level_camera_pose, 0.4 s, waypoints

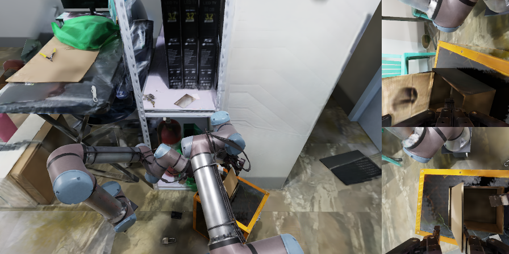R 198 887 610, 28 95 -17, -81 32 49, 34. L 110 979 607, 83 50 -26, -47 87 14, 0. Camera 1472, 0 70 72, 100 0 0
R549722402528595483419532549034 L527745402583550474453587514000

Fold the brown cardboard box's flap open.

R563720394524596485418529549034
